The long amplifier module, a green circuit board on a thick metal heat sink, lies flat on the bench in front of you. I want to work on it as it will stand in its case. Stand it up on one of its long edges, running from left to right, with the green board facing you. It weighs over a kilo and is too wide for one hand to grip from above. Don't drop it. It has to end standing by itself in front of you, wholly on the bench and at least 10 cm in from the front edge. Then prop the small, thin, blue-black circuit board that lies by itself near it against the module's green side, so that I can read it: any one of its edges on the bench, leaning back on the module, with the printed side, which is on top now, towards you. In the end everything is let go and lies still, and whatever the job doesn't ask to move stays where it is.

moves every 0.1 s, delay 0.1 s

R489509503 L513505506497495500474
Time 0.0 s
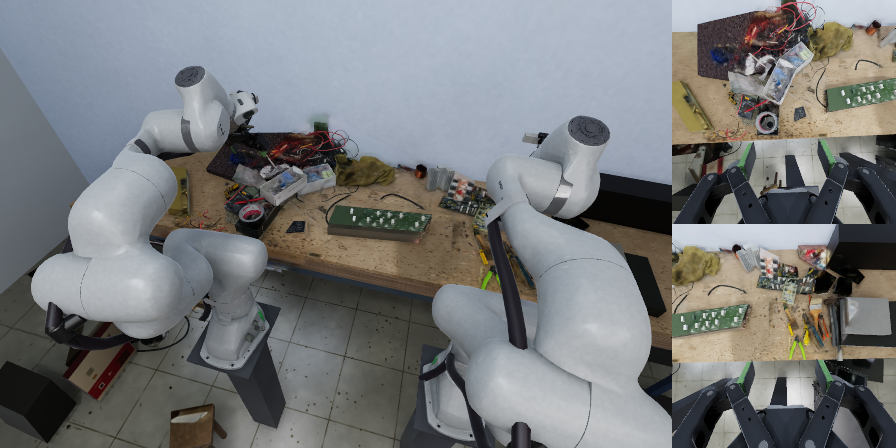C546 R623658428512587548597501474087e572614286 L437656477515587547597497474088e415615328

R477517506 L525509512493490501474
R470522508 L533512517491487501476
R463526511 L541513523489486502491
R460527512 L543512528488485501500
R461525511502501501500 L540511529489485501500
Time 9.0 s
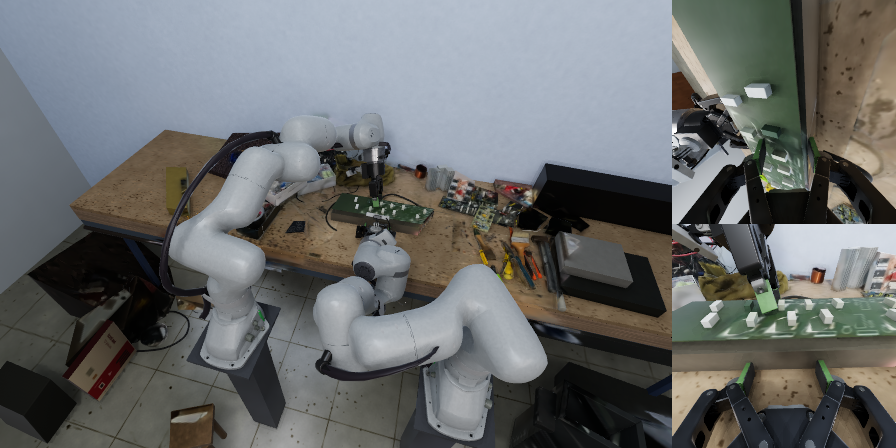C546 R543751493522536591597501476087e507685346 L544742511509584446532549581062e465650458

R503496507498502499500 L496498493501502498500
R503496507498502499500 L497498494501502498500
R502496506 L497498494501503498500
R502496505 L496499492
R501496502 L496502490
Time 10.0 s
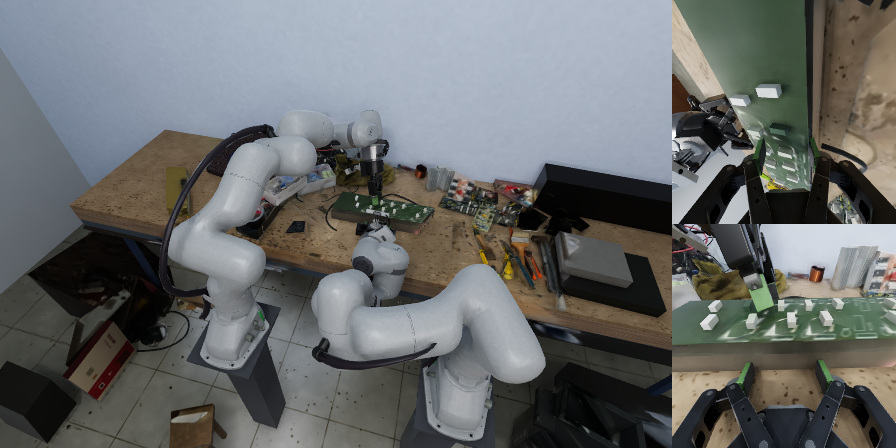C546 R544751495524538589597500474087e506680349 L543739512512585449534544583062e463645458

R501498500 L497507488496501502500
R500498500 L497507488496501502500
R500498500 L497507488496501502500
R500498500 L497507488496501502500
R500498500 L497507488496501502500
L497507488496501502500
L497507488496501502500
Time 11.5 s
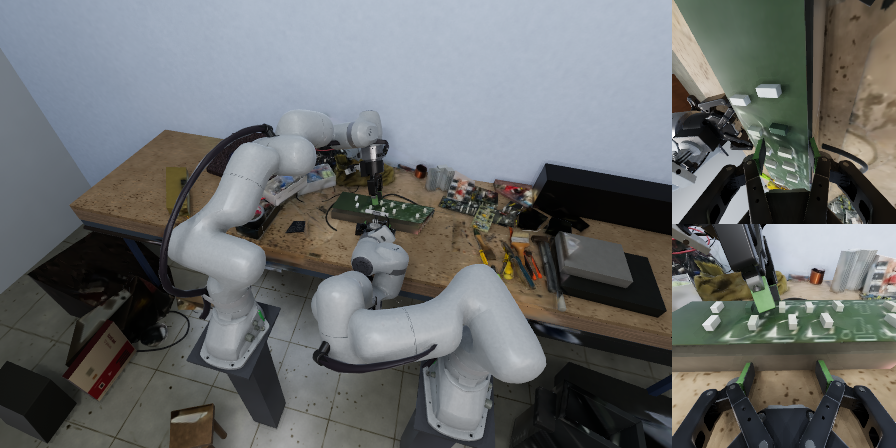C546 R543750494524537590597499475087e506681348 L543739512512585449534544583062e463644458

L497507489496501502500
L497507489496501502500
R503500505 L497503489496501502500
R504500510 L497500489496501502500
R504500510 L497499489497502502500
R504500510 L497497488498502502500
R504500510 L497496487499502502500
R504500509e500495515 L496494487501503501500
R504500508e500494514 L496491485502503501494
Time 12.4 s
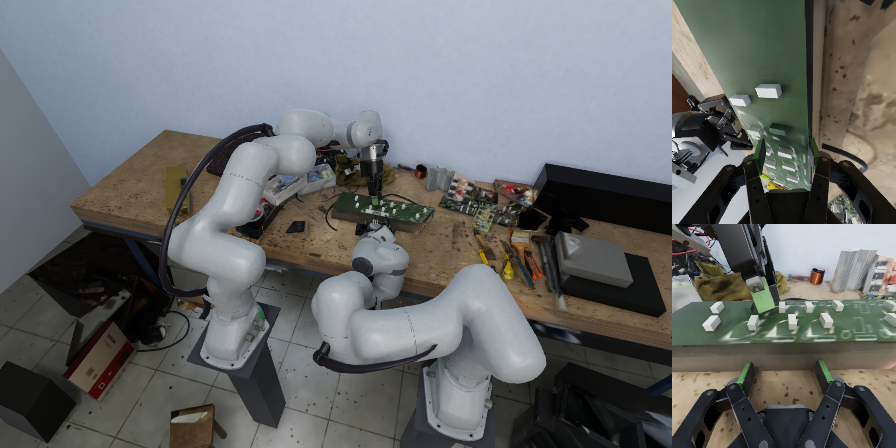C546 R543750494524537590597499475087e506682348 L543739512512586450535544583062e462644458

R503500507 L496488484503504501494
R503501507 L495485483504504501490
R503502506 L494484479504505502500
R502502505 L493482477505506502492
R502502504 L492481474506506502500
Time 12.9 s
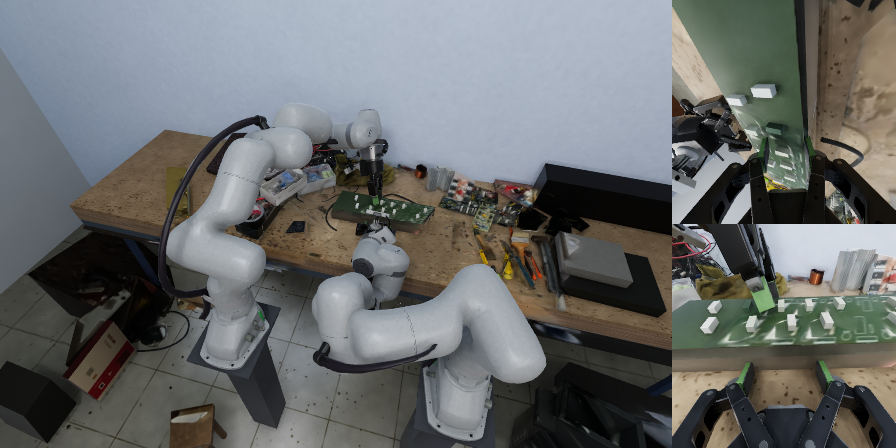C546 R543750494523536590597501475087e506682348 L543737512514589457536536586052e460636455

R501502502 L492481473506506502492
R501501501 L491482471506506503495
R501501500 L491483470507506503491
R501500499 L491485469507506503495
R501500499 L491488470507506503491
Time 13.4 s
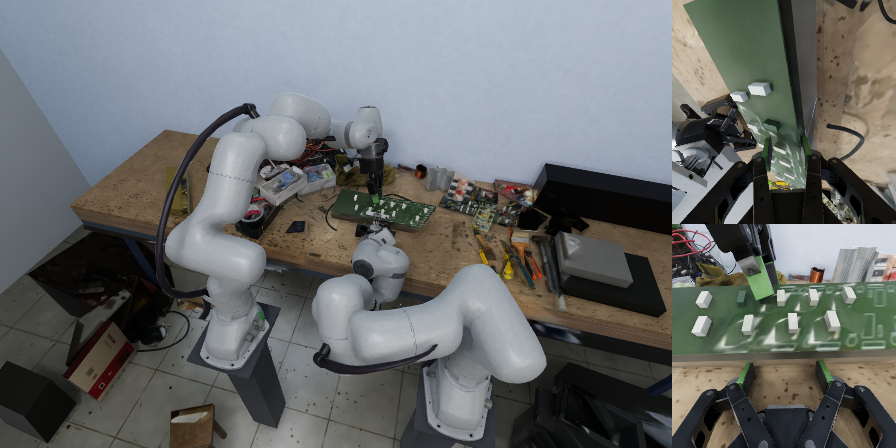C546 R543751493523536590597501475087e506682347 L543732509514593466539526588044e458625450

R501499498 L491491470507506504495
R500498497e498488503 L491493471507505504491
R500497496e498488501 L492495472508505504500
R500496495 L492498474509504503492
R499496495 L492500475511503502500
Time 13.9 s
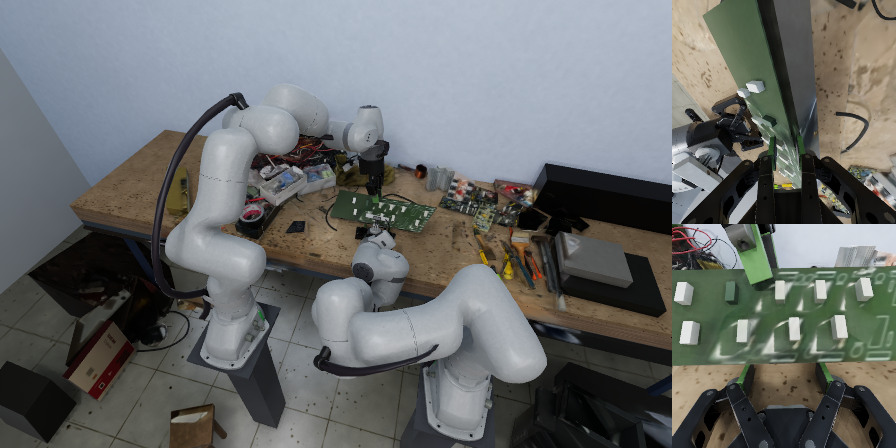C546 R543752491523536590597500475087e507683346 L541727503514596476543516589031e455614442

R498496494 L492501475512502501500
R498496492 L492502474512502501500
R498496492 L493503476508502503500
R498496491 L493505477507501503500
R498497491 L495506479506501503500
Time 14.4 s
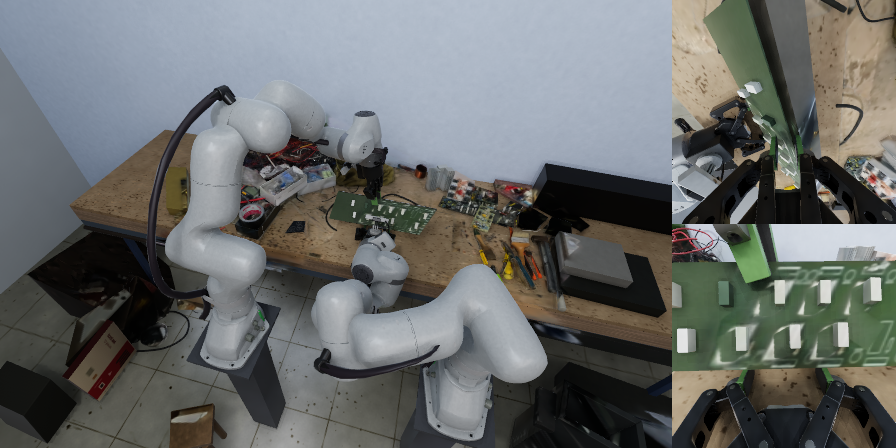C546 R543752490523536591597500476087e507683345 L540725499517598491545500589027e452605432

R499497491 L496508482506500503500
R499497490 L497508483506500503500
R499497489 L497508482507500503500
R499497488 L498508482506501503500
R499497489497502500500 L498508484504501503500
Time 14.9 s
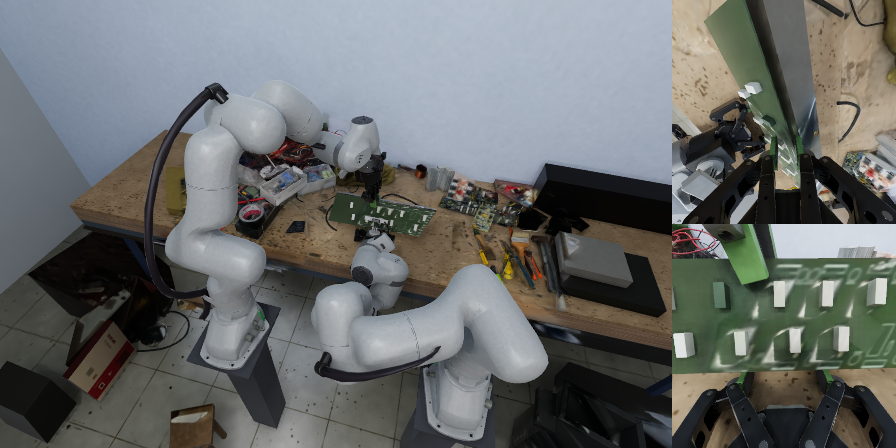C546 R542752489522535591597500476087e507683343 L538724495518598500545491589027e450601427

R500497491497502500500 L499509487502501503500
R500497492497502500500 L501509490500500503500
R501497493497502500500 L502510492499500504500
R501497493497502500500 L502510493499500504500
R501497493497502500500 L502510493499500504500
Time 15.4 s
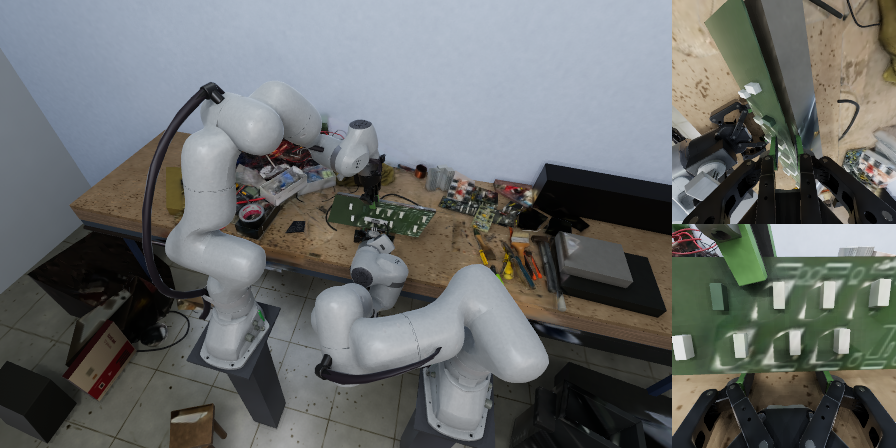C546 R541752488522535591597500476087e507683342 L538723493519598505545487588027e450599424

R501497493497502500500 L502510493499500504500
R501497494497502500500 L502510493499500504500
R501497495 L502510493499500504500
R501497497 L502509494499500504500
R502497499 L502508495499500504500
R502497502 L503507496499500504500
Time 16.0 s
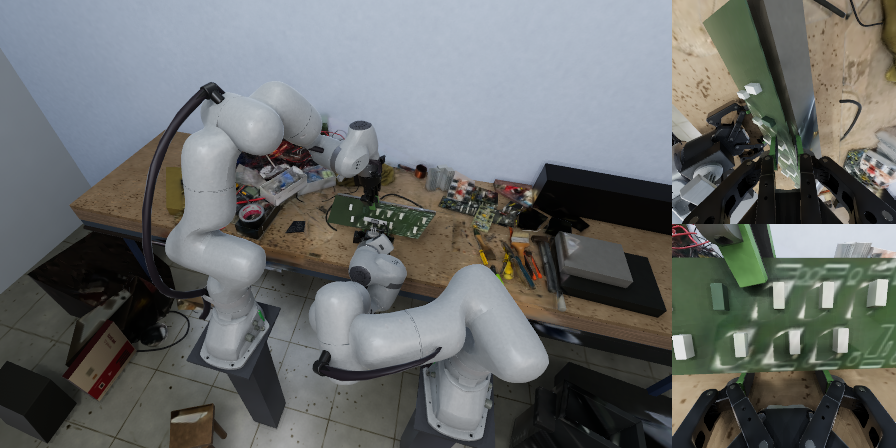C546 R541752485524539589597499474087e506678341 L537724492519598505545487588027e450599424

R502497504 L503507496499500504500
R502497505 L503506497499500503500
R502497505 L503506497499500503500
R502497505 L503506497499500503500
R502497505 L503506497499500503500
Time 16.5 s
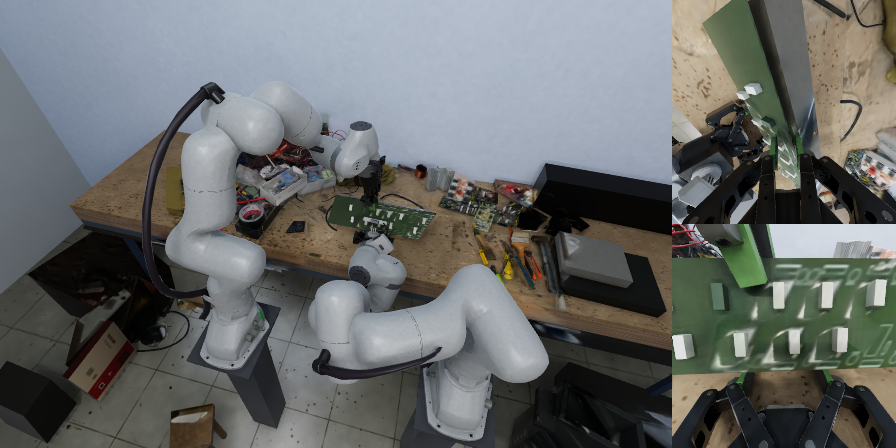C546 R541752485524539589597499474087e506677341 L537724492518598505545487588027e450599424

R502497505 L503506497499500503500
R502497505 L503506497499500503500
R502497505 L503506497499500503500
R502497505 L503506497499501503500
R502497505 L503506497499501503500
R500498498 L502507495498500502500
R499500491 L501508493498499500500
R496498482 L500508490498499501500
R494497474 L499507488
R491494465 L499506485499500502500
R487492459 L499505484500501502500
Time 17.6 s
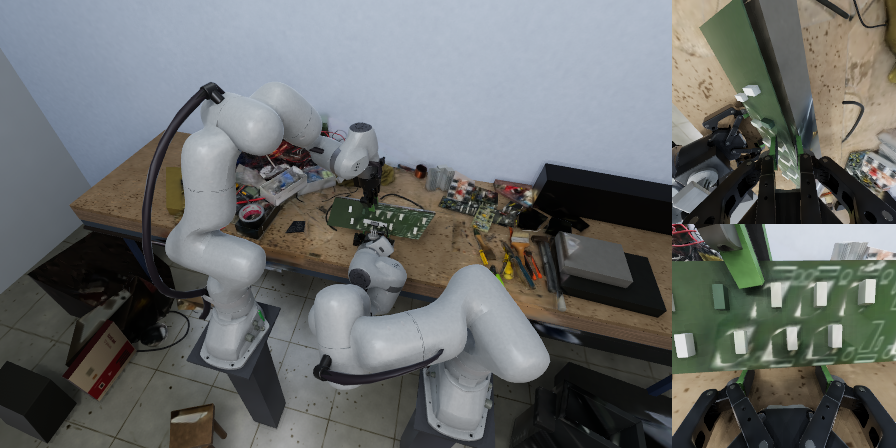C546 R541752482524539589597499474087e506677339 L537725491518598505545487589027e450599423

R482491454 L499505481503501502500
R479492452 L499506480506501501500
R481497461499499503500 L501506484506500501500
R500500500500500500500 L500500500500500500500
R500500500500500500500 L500500500
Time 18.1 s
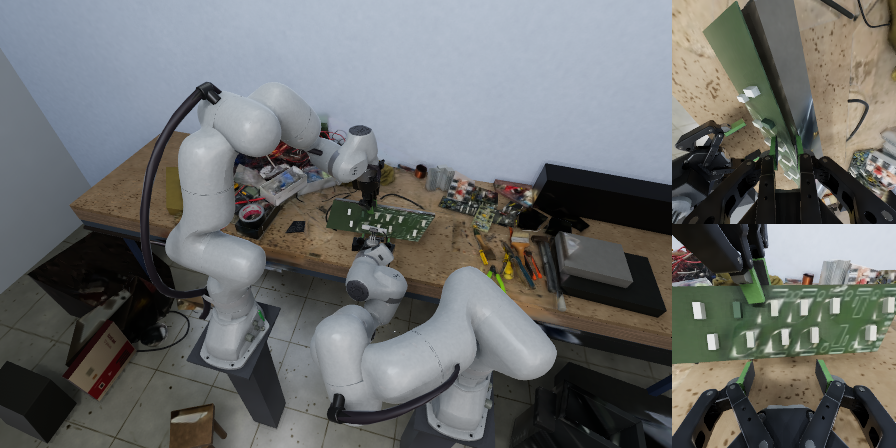C546 R540744471525534591597498474087e509676321 L535725488517598507546486588027e449597420

R500506505 L502500508
R492513500 L503500510
R485519495497497500500 L503500510
R483522494496496500500 L503500510
R483522494496496500500 L503500510
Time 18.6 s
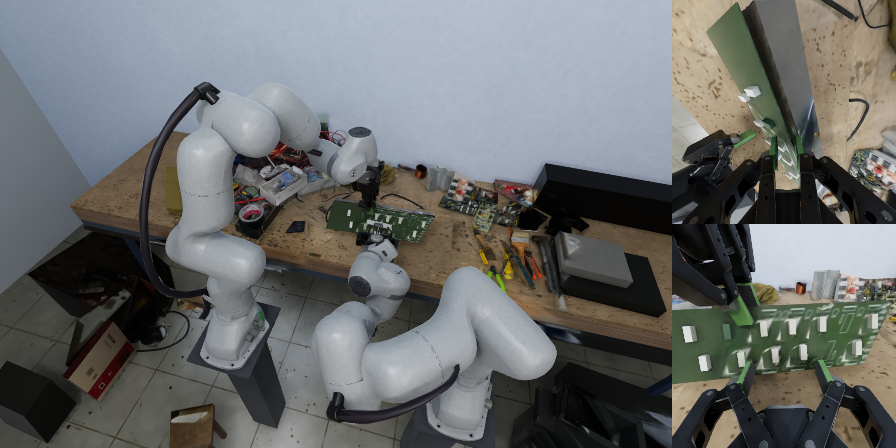C546 R544738472528531591596499471087e509675321 L535725487517598508545485588027e449596419

R483522494496496500500 L503500510
R483522494496496500500 L503500510
R486518495497497500500 L503500510
R491511497 L503500510
R496505499 L503500510
L503500510
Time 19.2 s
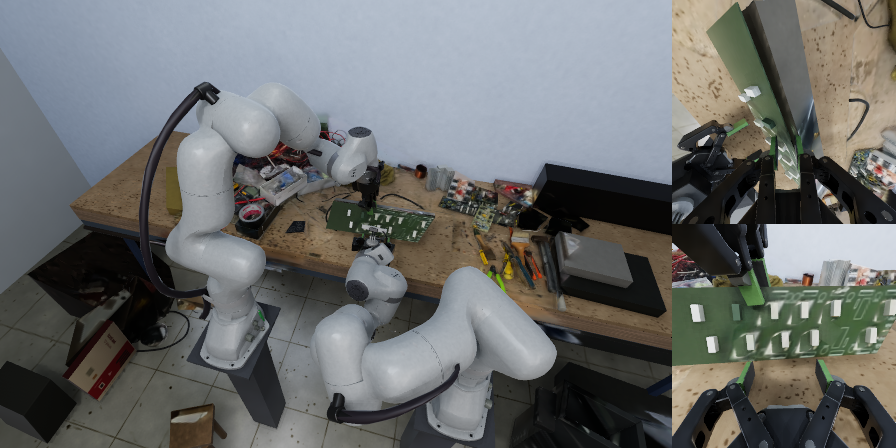C546 R539744471525534591597498474087e509676321 L535725487517598508545485588027e449596419

R502499501 L503500510
R502498501 L503500510
R502498501 L503500510
R502498501 L503500510
R500498496 L503501508497497499500
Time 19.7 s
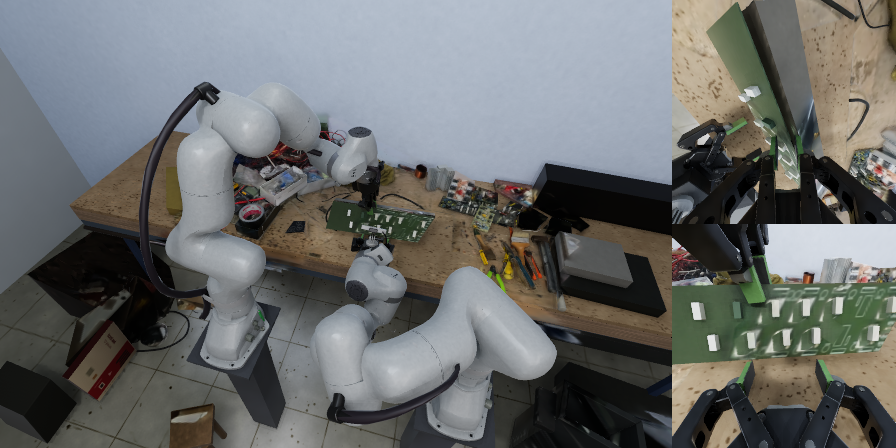C546 R539744471525535590597499474087e509676321 L535725487517598508545485588027e449596419

R498498491 L504502507496494499500
R495498485 L503503504497495499500
R493498479 L503503502499496500500
R492498476 L502503499500498500500
R492498475 L501503495502499501500
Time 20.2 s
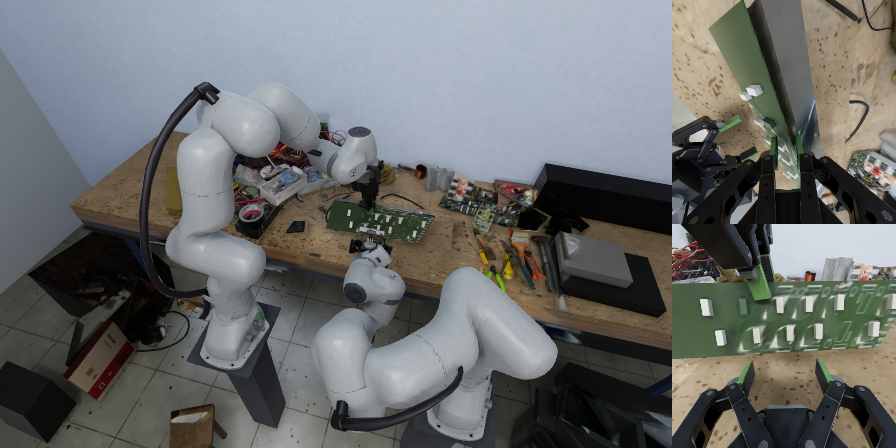C546 R537744469524535591597499475087e510676318 L535725487517598508543486589027e449596419

R493498478 L500504491504499501500
R495498481 L499504488506500501500
R497498486 L499506487508500501500
R499498489 L499507486509500500500
R502498494 L500508487510500500500
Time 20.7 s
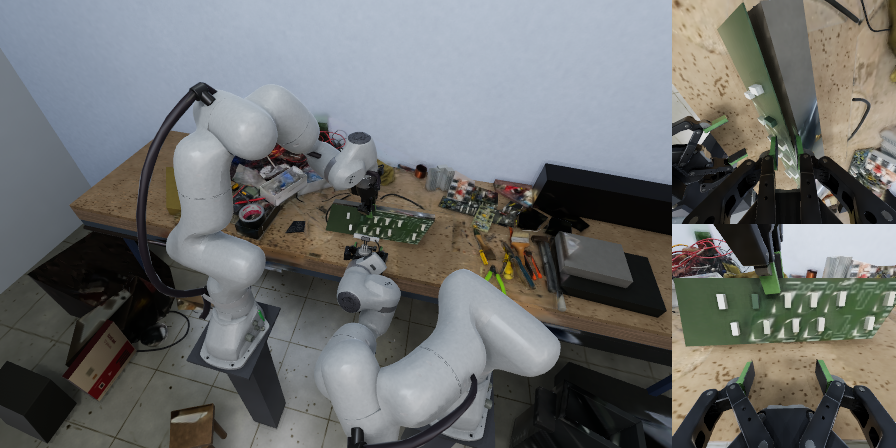C546 R532744461524535591597498475087e515676307 L534725482516598513543481588027e448595415

R504497496 L500508489510500499500
R505497498 L502507494507499499500
R505498499 L503507497506499499500
R504498499 L504506502505499499500
R504498499 L509501506506500497500
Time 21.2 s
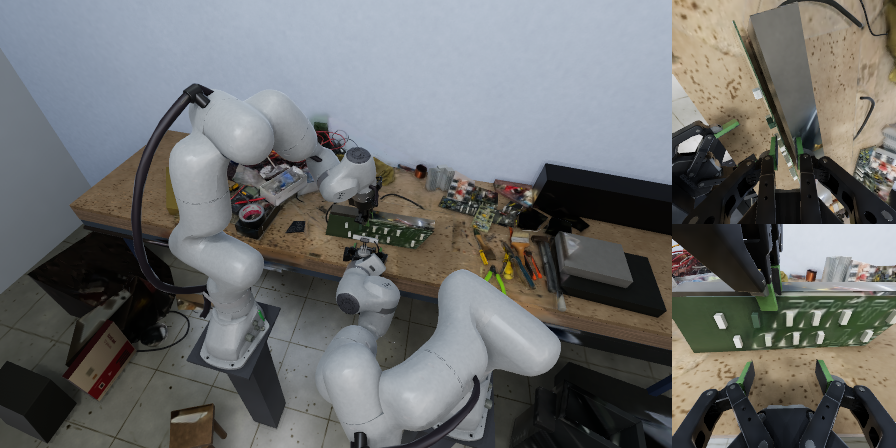C546 R532744460524535591597498475087e516676306 L531727475515596522544474586027e448593410

R503498498 L509501503505500498500
R502499499 L509502501504500499500
L508502499503500499500
L508502498
L508502498
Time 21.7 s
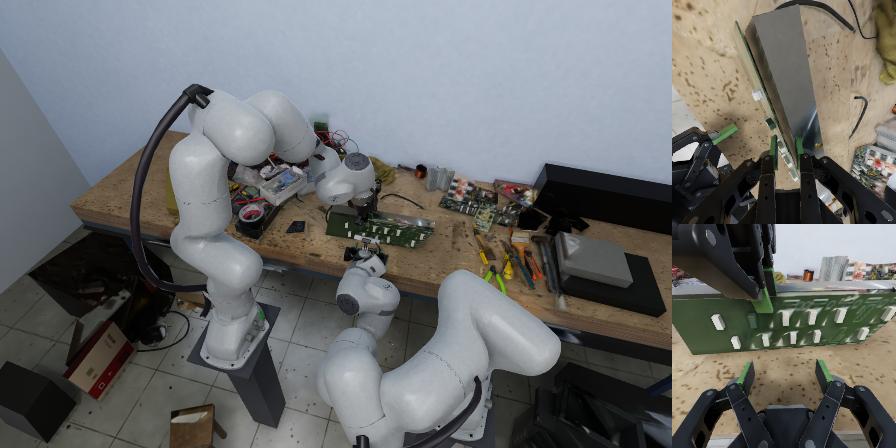C546 R533744459525535590596500473087e516676305 L531727475516595528543468584027e448593410

L509502499
L509502500
L510502501
L510502501
L510502501
L510502501
L510502501
L510502501
L510502501
L510502501
L510502501
L510502501
L507498506
L503494511
R499501501 L503485512
R500501502 L504477512
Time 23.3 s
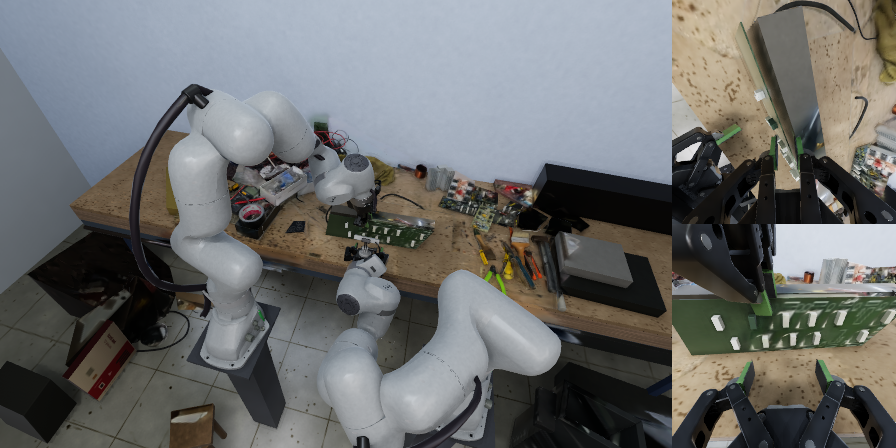C546 R533744460525534591597498474087e516677305 L530727474516595528543468584027e448592409

R501503506499499500500 L504462513
R501504509 L506448513
R502505511499498501500 L509444513503501499500
R502507515499497501500 L506438513503501499500
R503509519498497501500 L503436513503501498500
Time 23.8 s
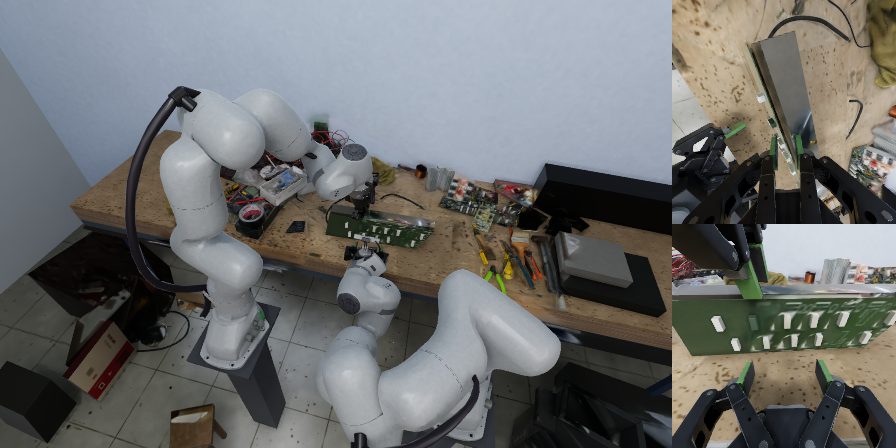C546 R533744461524534591597499475087e515677307 L527720475514596526543471585027e444590403

R503511521498497501500 L501434513502501498500
R502510517498497501500 L504445512502501498500
R501511516497497501500 L500446513501502498500
R500511515497497501500 L496446514500502497500
R500512515497496501500 L492443516500502497500
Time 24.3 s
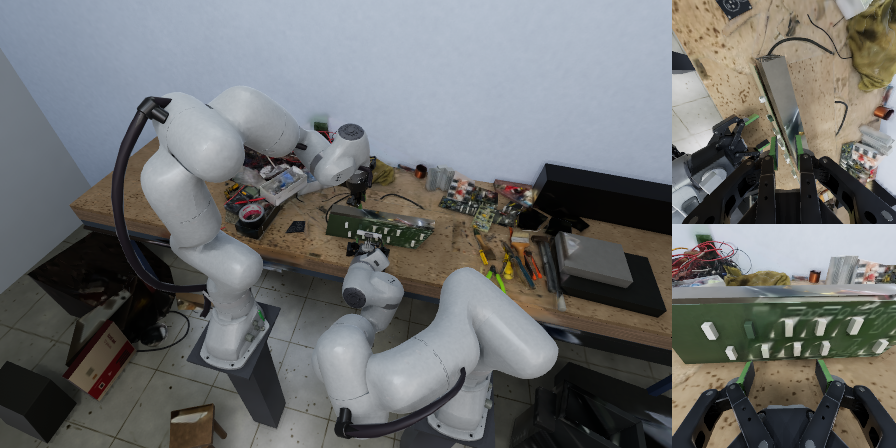C546 R534746467521534592597500478087e511677316 L522706476512596526543472586027e437588391

R500511512497497500500 L497450515501502497500
R501510512497498500500 L495449514501502497500
R501509512497498500500 L493448512500502497500
R500508513 L487446513500502497500
R500507511 L494452513500502497500
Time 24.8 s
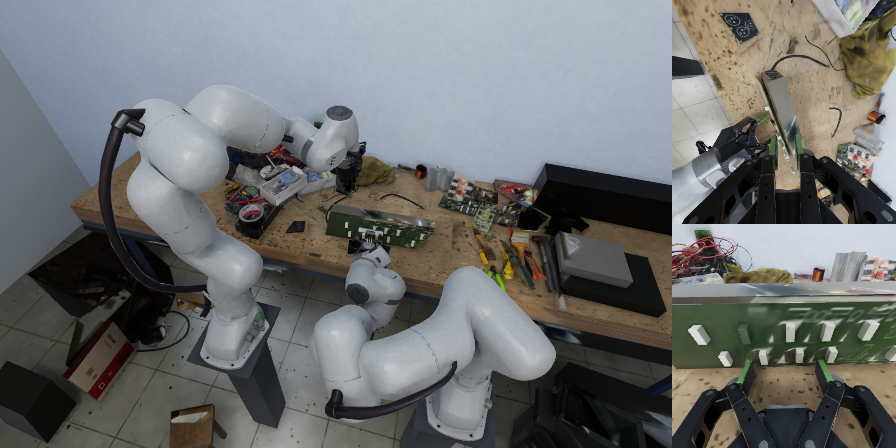C546 R535748472519535592598501479087e509677323 L513695478511597523543474587027e431587384

R500505511498500500500 L491451513501502496500
R500504512 L488452513500502496500
R500503513498501499500 L482450515500502496500
R500502511 L489456514501502497500
R501501513499502499500 L486455515501502497500
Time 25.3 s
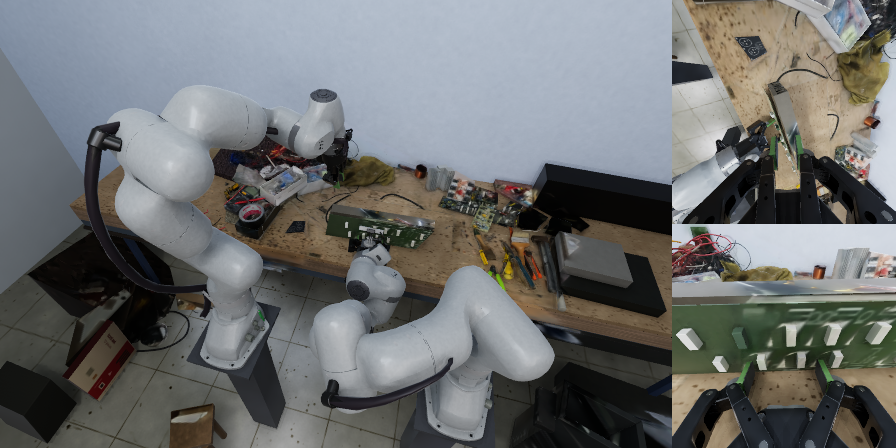C546 R535749474519536591598501479087e508677327 L502686480510597521543477587027e425588377

R502501514499504499500 L483455515501503497500
R504501517499505499500 L476454516500503497500
R504501516499504499500 L484458516501502496500
R504500516 L481457517501502496500
R505500516 L479457517501502497500
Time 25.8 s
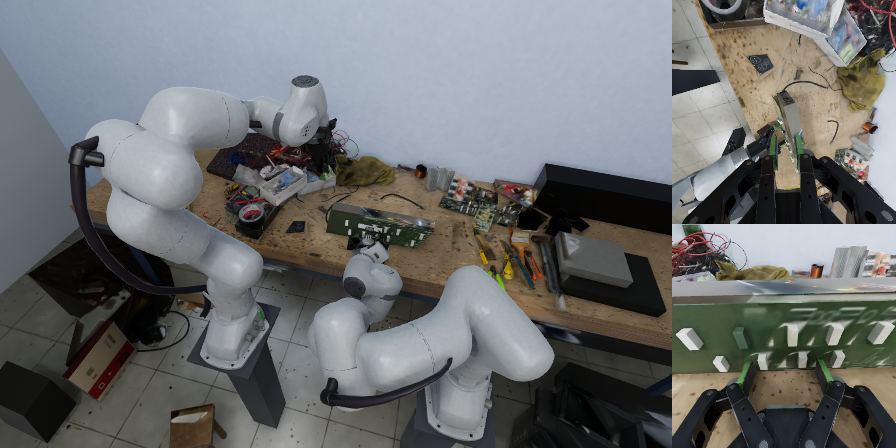C546 R535749476522537590597501476087e507677328 L492680481509598519543479588027e420589372

R505500517 L474456518500502497500
R505500515 L482459517501502497500
R504500511 L479458518501502497500
R503499506 L476458519502502497500
R502499502 L469457520501502498500
